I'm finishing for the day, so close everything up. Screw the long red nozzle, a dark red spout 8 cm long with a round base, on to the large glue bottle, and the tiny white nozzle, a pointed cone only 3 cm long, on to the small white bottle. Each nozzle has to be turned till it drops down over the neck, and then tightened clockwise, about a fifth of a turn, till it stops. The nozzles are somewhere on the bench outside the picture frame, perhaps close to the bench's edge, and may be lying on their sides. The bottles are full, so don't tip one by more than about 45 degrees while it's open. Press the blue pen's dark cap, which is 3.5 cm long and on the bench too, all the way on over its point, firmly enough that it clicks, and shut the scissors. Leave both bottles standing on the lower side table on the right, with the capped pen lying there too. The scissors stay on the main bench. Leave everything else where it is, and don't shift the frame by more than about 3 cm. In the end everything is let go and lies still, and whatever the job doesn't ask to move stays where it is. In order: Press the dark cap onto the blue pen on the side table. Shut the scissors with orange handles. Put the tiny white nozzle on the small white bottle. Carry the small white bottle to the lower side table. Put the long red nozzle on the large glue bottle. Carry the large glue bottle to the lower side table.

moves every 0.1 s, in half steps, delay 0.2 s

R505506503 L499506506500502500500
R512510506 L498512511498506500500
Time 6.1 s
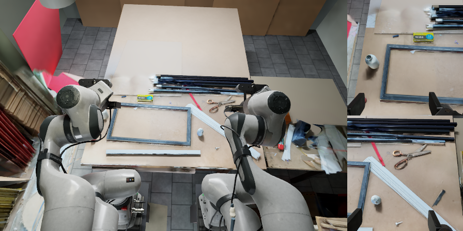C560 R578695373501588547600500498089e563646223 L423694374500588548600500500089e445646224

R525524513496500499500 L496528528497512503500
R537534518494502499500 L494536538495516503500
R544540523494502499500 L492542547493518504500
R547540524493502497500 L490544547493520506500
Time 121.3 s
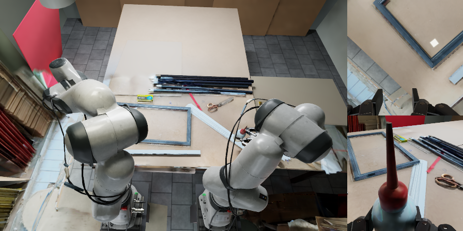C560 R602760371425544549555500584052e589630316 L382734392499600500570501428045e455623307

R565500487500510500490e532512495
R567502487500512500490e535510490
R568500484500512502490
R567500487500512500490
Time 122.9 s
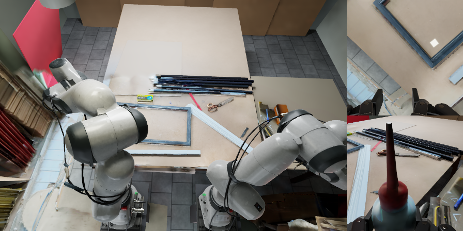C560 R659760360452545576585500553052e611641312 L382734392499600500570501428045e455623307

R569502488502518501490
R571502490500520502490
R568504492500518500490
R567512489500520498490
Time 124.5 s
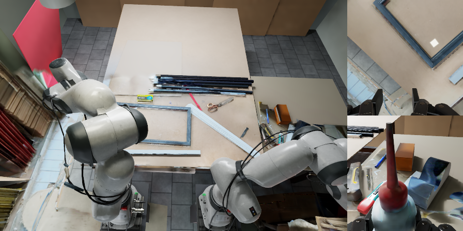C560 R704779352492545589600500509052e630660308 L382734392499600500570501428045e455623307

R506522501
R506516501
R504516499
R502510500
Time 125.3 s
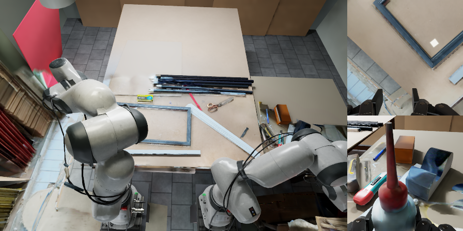C560 R704786352492545589600500509052e633665308 L382734392499600500570501428045e455623307

R504504501
hold
hold
hold
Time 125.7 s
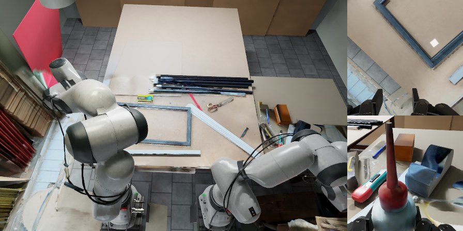C560 R704788352492544589600500509052e633667308 L382734392499600500570501428045e455623307

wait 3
R500506500
R500510498
R500512500
R502510500
R502508501
R500510500
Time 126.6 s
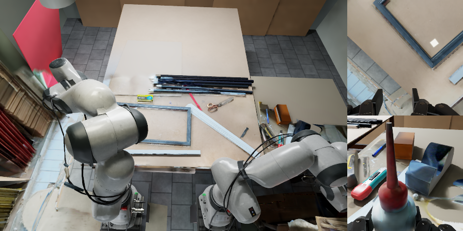C560 R704789352492544589600500508052e634667308 L382734392499600500570501428045e455623307

R500512500
R500500500
hold
hold
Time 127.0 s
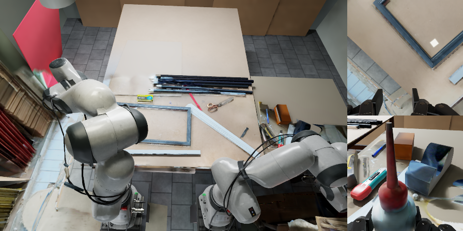C560 R704789352492544590600500508052e634668308 L382734392499600500570501428045e455623307

hold
hold
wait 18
R500494492502500500523
R501488485502500500523
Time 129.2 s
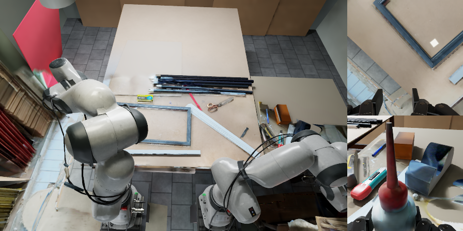C560 R704789352492544589600500509052e634667308 L382734392499600500570501428045e455623307

R506468462502500500531
R509450449502500500524
R509436442502502500514
R505438450502502500505
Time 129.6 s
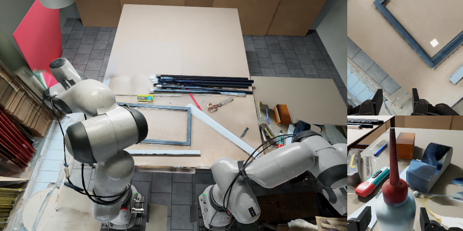C560 R705785344492544589600500509079e633665306 L382734392499600500570501428045e455623307

R502454473
R501464487
R502484500
R502492500
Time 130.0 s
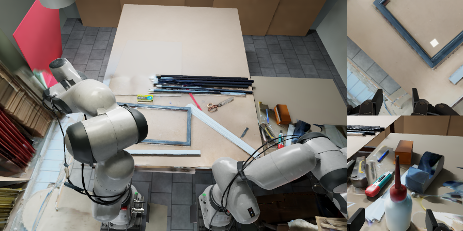C560 R705775337493544589600500508083e631659302 L382734392499600500570501428045e455623307

R502498501
R503496503
R505496503
R504498501
R502498501
hold
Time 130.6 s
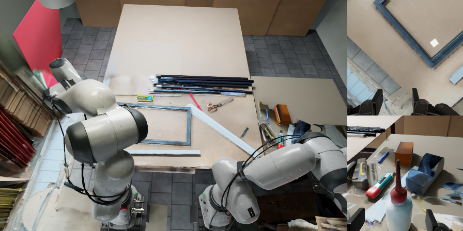C560 R705774337493544590600500508083e631658302 L382734392499600500570501428045e455623307

hold
hold
hold
hold
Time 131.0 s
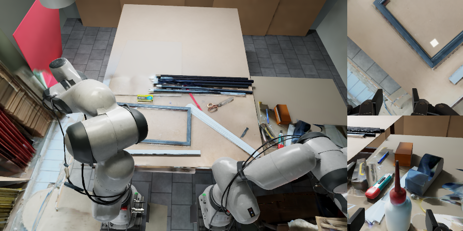C560 R705774337493544590600500508083e631658302 L382734392499600500570501428045e455623307

hold
hold
hold
hold
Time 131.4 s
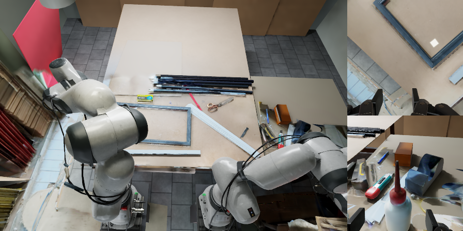C560 R705774337493544590600500508083e631658302 L382734392499600500570501428045e455623307

hold
hold
hold
hold
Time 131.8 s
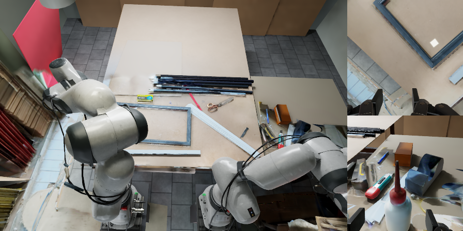C560 R705774337493544590600500508083e631658302 L382734392499600500570501428045e455623307

done
